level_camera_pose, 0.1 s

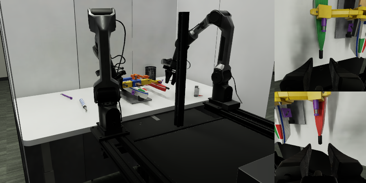R 183 348 1311, -30 94 -17, 82 34 45, 35. L -102 349 1152, 30 94 17, 82 -34 46, 35. Camera 453, 0 29 96, 100 1 0
R546587578470594483582534545035 L474587538530594517582466546035

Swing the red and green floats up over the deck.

R545588577471594483582534545034 L475589538530594517582466546034
